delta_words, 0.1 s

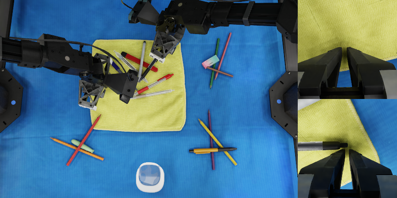R 69 775 338, 0 100 -1, 51 1 86, 3. L -135 775 206, 1 100 -1, -28 -1 -96, 5. Camera 791, 1 98 22, 100 -2 0

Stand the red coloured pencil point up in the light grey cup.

R left 5 away 3 tipaway 0 open 1 L left 6 away 3 tipaway 0 close 1
